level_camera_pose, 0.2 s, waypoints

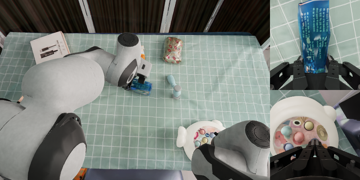R 300 791 91, -1 100 1, -63 0 -77, 1. L -20 832 403, 0 100 0, -34 0 -94, 42. Camera 865, 0 91 40, 100 0 0
R575698273499600501437500423001 L495708351500600500466500406042

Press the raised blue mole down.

R575698273500600500437500423041 L495708351500600500466500406009
